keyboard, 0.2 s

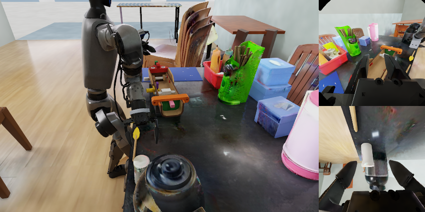R -48 432 464, 16 73 -66, 98 -5 18, 74. L -38 297 954, 72 11 -69, -70 10 -71, 34. Camera 519, 0 54 84, 100 0 0

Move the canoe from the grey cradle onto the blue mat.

R> d1 f1 w1 L> d9 f10 s17 k1 e4 j7
